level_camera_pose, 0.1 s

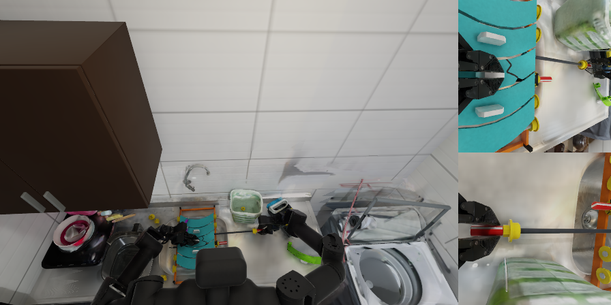R 235 1306 569, -42 90 9, -9 -14 99, 17. L -162 1270 483, 71 70 7, 9 0 -100, 8. Camera 1352, 2 72 70, 100 -3 0
R559827392458590509491486599017 L460818371571570507509500400008

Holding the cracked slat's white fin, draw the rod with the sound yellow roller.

R568827393458590509492487599000 L460818371571570507509500400000
